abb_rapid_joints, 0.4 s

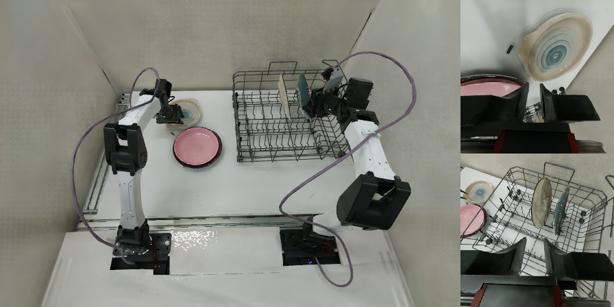R joints -13 86 77 -21 -31 -17, 437 -326 266, 84 34 -43, 38 -93 0, 40. L joints -8 131 114 -52 -1 -97, 530 205 77, 35 -2 -94, 94 0 35, 26. Camera -116 0 857, 51 -3 -86, -3 -100 1
T_ROB_R: MoveAbsJ [-13.1,86.2,77.2,-21.2,-31.3,-17.0], vmax, fine, tool0;
T_ROB_R: g_MoveTo 39.8;
T_ROB_L: MoveAbsJ [-7.6,131.3,114.2,-51.9,-1.4,-97.0], vmax, fine, tool0;
T_ROB_L: g_MoveTo 25.8;

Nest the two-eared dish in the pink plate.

T_ROB_R: g_MoveTo 40.5;
T_ROB_L: MoveAbsJ [-7.4,133.3,114.3,-54.2,-2.2,-97.4], vmax, fine, tool0;
